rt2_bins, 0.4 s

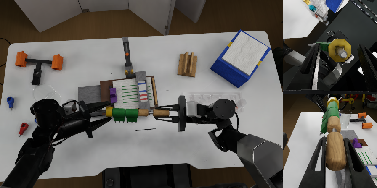R 301 -34 229, 9 100 1, 99 -9 7, 22. L 315 124 231, 37 -85 -38, 65 -6 76, 57. Camera 159 29 895, 30 -2 -95, -6 -100 0

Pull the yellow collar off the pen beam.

0 128 128 128 128 128 128 255 128 128 128 128 128 128 255
